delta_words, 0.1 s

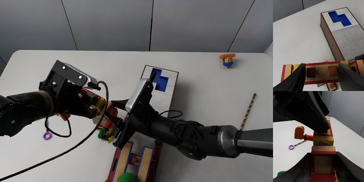R -66 467 272, -83 27 49, 48 -11 87, 31. L -136 437 304, 40 66 64, 86 -3 -51, 45. Camera 665, 0 81 58, 100 0 0

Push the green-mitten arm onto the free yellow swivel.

R left 9 up 18 near 4 tipaway 1 cw 1 close 13 L close 14
